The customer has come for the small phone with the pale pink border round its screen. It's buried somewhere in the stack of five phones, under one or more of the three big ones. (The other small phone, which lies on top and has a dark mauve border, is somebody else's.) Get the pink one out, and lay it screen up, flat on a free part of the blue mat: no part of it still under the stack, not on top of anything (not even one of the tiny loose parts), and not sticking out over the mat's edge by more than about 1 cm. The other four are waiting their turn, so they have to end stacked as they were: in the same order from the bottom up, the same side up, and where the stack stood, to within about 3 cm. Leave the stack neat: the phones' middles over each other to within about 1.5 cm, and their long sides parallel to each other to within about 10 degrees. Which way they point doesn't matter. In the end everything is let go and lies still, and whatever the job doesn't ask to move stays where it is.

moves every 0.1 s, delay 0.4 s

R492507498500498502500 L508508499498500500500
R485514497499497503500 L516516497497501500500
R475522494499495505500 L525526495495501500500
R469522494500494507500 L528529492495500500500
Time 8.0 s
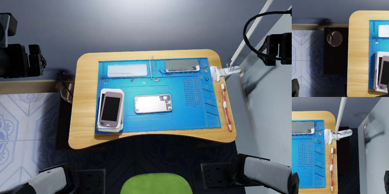C569 R587611323498587549600499505098 L427612314496589546600500507098

R466522494501494508500 L528528493496499500500
R476512497502496507500 L517517495498497500500
R475512498502496507500 L516517496498496501500
R473515498502496507500 L519520496498497501500
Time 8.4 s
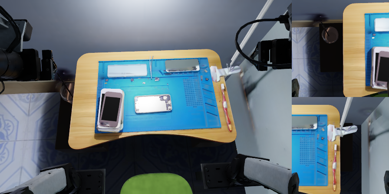C569 R583617322495589546600501508098 L434618314499591541600500503098

R467521495501494508500 L525528494496498501500
R475514496501496507500 L517520495497497500500
R476513498501496508500 L516519496498496500500
R473515498502496508500 L519521496497496501500
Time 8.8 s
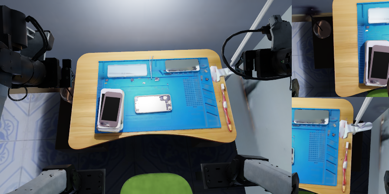C569 R575624320488589545599506514098 L442626312500593537600500501098

R466522495500494509500 L525529494495498501500
R474514496501496507500 L518521495497498501500
R475512498501496508500 L516523496496496501500
R473514498502496508500 L519526497496497501500
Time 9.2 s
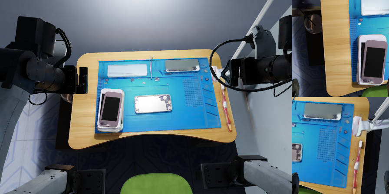C569 R567631319481589542598512519098 L450633311500595532600500499098

R467520495500494509500 L525533495494498501500
R474514496500496508500 L518525496495498501500
R475513498501497508500 L517525497495497501500
R472515498501496509500 L518526497495497501500
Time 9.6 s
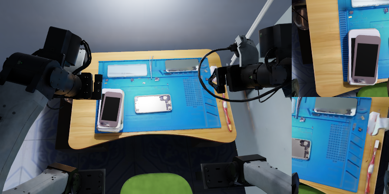C569 R560638317474588540596517524098 L458640309501596528600500497098

R466521495500494509500 L523534494493498502500
R474513497501496508500 L516527494494498502500
R474512498501496508500 L509530496497497501500
R474514499501496509500 L503532498499496501500
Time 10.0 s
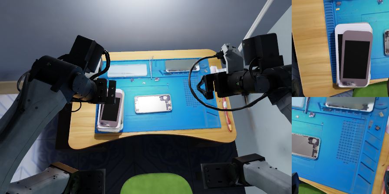C569 R552645316468587537593523528098 L465648308502597523600499496098

R471518496500495508500 L502536497499497501500
R474516497499496508500 L503532499
R477512499500496507500 L503519501
R480509500500497507500 L501509501
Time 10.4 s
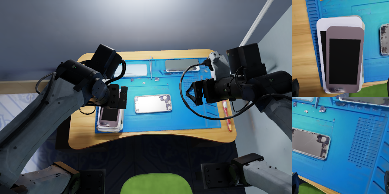C569 R545652314461585534590528533098 L472658307501598518600500495098

R482508499500497506500 L499504500
R484507498499498505500 L497504498
R486506498499498504500 L496504496498499502500
R488506497499498504500 L496504495498499503500
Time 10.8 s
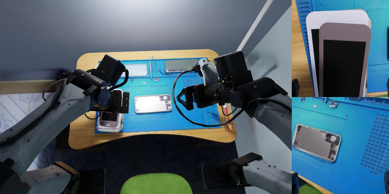C569 R538657312455584531587533537098 L473666306501598518600499496098

R489506497499498504500 L495505494498499503500
R489507496498498504500 L495505494498499503500
R490506497498498503500 L495505494497499503500
R492504497499498503500 L495504494497499503500
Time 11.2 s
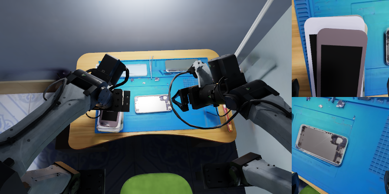C569 R535660312452582531585535539098 L473666307502598520600498496098

R494502497499498502500 L495504495498499503500
R495501496 L495504495498499503500
R495501496 L495504495498499503500
R496500497 L495504494497499503500
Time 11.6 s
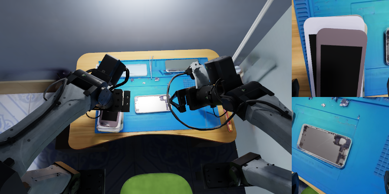C569 R533662312450582530584537539098 L473666307503598520600498496098

R496501497 L495504494497499503500
R496501497 L495504494497499503500
R496501497 L495504495498499502500
R496500497 L495504495498499502500
R496500497 L496503496498499502500
R497500497 L496502496
R497500497 L497502496
R498500497 L497502497
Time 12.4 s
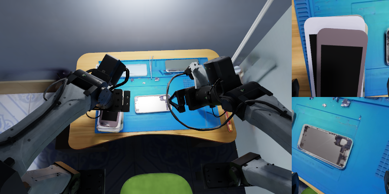C569 R532662312450581530584537540098 L473666307502598519600498497098

R498500497 L497502497
R498500498 L497502497
R498500498 L497502497
R498500498 L497502497
R498501497 L497502497
R498501498 L497502497
R498500498 L498502497
R498501498 L498502497
R498501498 L499501498
R498500498
R499501498
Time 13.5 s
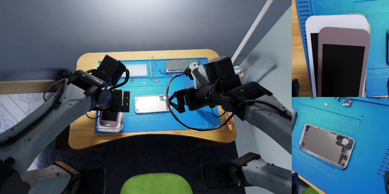C569 R532662312449581529583538540098 L473667307501598519600499497098

R499501498
R499501498 L499503499500499500500
R499501498 L499506500500498501500
R499501498 L499507500500497501500
R499501498 L500508502
L501508503
L501507503
L502507504
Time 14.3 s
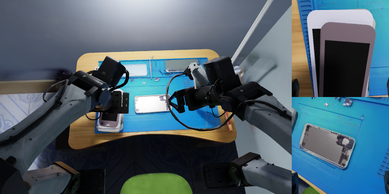C569 R532662312449581529583538540098 L472668306499599517600501499098

L502507505
L503506505
L502507505
L502507504
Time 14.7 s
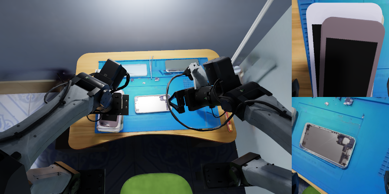C569 R531662311449581528583539540098 L471671305498599516600502500098

L502506504
L502507504
L503507505
L502507505
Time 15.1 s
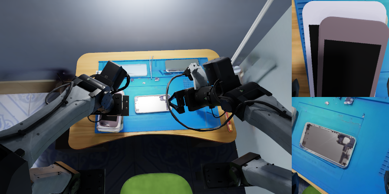C569 R531662311449581528583539540098 L471673305498599516600502500098

L502507505
L503507505
L502506504
L502507504
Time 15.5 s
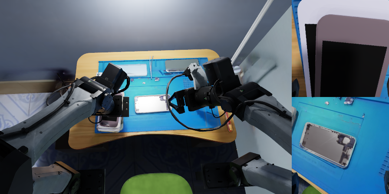C569 R531662311449581528583539540098 L471676305498599516600502500098

L502507505
L502507505
L502507505
L503507505
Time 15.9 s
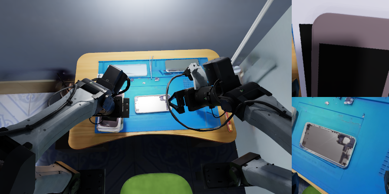C569 R531662311449581528583539540098 L471678305498599516600502500098

L502506504
L502504504
L502501504
L502500505
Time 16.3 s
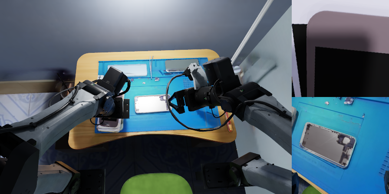C569 R531662311449581528583539540098 L471680305498599516600502500098

L502500504
L502500503
L502500503
L502500503
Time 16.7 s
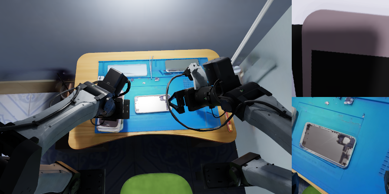C569 R531662311449581528583539540098 L471682305498599516600502500098

L501500503
L501500503
L501500503
L501500503
L501500503
L501500503
L501500502
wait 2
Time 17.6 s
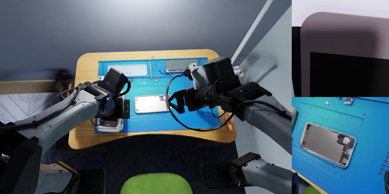C569 R531662311449581528583539540098 L472682306498599517600502500098

L500500500500500500460
L500500500500500500460
L499500500500500500460
L499500500500500500460
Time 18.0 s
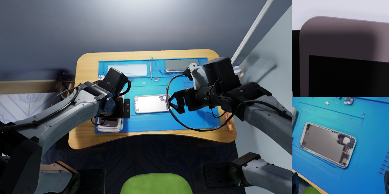C569 R531662311449581528583539540098 L472682306499598517600501500098

L499500500500500500460
L500489500
L500478500
R492500500501502499500 L500463502
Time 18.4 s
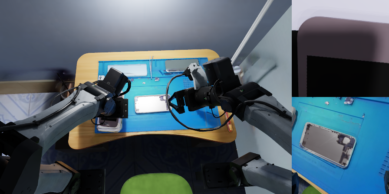C569 R531662311449581528583539540098 L472682306499598518600501500084

R483500499501504497500 L500449504
R481500500502506496500 L502445507503500498490
R476501503503511494500 L494452511504504497490
R471500507505515492500 L485462512503507498490
R464498508506516491500 L477469512501510499490
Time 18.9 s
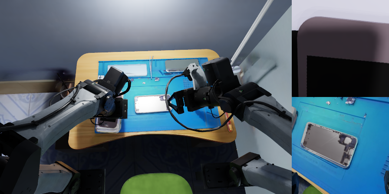C569 R529662310448581528583539541098 L471679305497599514600503500084

R461493513508519492494 L474473517502513498490
R463491516509521492494 L474476523504517497490
R464493515509521492500 L474479525505518496490
R465494513509521491500 L474481528505520496490
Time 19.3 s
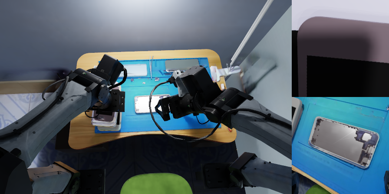C569 R519664306454584528586534539098 L469669308498599515600503499084

R467496511509521490500 L475483529505521496490
R469497509508521489500 L475485530505521496490
R471497508508520488495 L478486528505520497490
R472498508508520488495 L481485526505519496490
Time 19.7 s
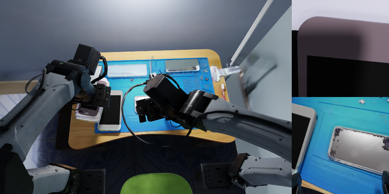C569 R504664305464586537592525531093 L457666312499599513599503490084

R474499507508519487500 L484484525506518496490
R475501505509520485500 L492484520506513496490
R479502504509520484500 L499485515506510497490
R488502504508518484500 L505485511506507496490
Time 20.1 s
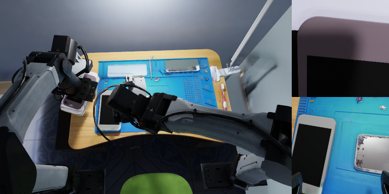C569 R488663305475586545597517520089 L447666318501599512597502476084

R502509505507514487500 L506485511505505496490
R512514507506510488500 L505485511505503496490
R515517507505507490500 L505485511505502496490
R509515507505504492500 L504485511506502496490
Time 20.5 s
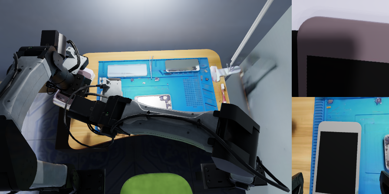C569 R472664304488585552599510506088 L443666321503599512594501466084

R506512506505503494500 L504485511506502496490
R504510506505502495500 L504485511506502496490
R503511506505502495500 L504485511506501497490
R503512506504502494500 L504485511506501497490
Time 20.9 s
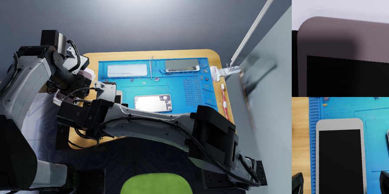C569 R471668304498584554600504498088 L443666321503599512593501464084

R504513507504502494500 L503487509505501497490
R503510507505502495500 L503488508505501497490
R502504507505502496500 L503488508504501497490
R503501507505501496500 L503488508504501498490
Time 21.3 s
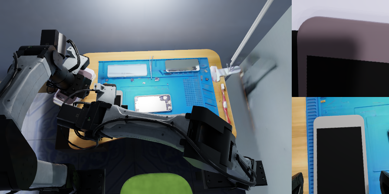C569 R471671304499584554600503498088 L443666321504599512593500464084

R504501507505501496500 L502488507504500498490
R504500507505501496500 L502489507504500498490
R504500507505501496500 L502489507504500498490
R505501507505501496500 L502489507504500498490
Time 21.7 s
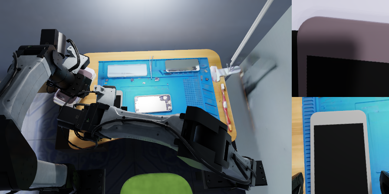C569 R471673304500585553600502497088 L443665321505599512593500463084

R505501507505501496500 L502489507504500498490
R505501507505501495500 L502489507504500498490
R506501506505501495500 L502489507504500498490
R507501506505501495500 L502491506504500498490
R506501507505501495500 L501493505503500498490
R507501507505501495500 L501495502
